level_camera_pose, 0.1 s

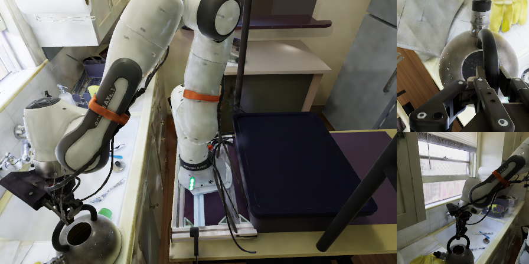R -371 621 333, -10 96 -27, -87 5 50, 19. Camera 852, 0 67 75, 100 0 0
R407655333490596473413505550019

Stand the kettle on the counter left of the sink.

R407655333490596473414505550000
